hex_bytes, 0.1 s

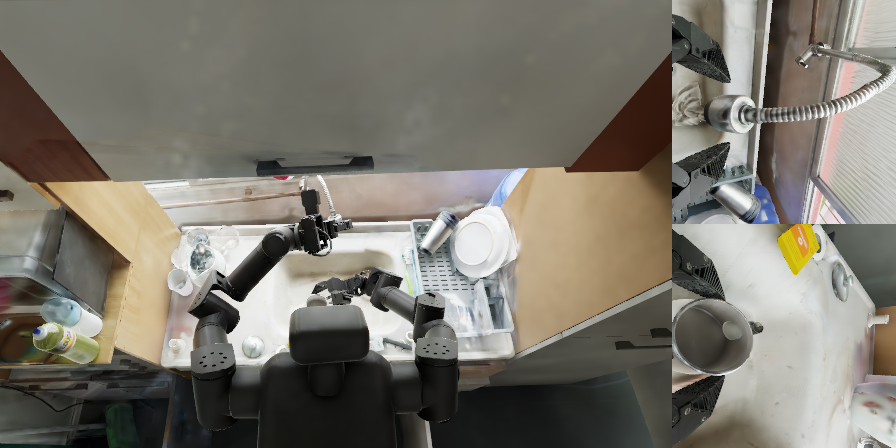R -70 1494 461, -77 62 -16, -20 0 98, 86. L 17 1176 646, 29 77 57, 94 -35 0, 75. Camera 1561, 1 88 48, 100 -1 0

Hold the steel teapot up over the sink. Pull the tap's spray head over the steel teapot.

8008008008008008008878067FF731800800800345
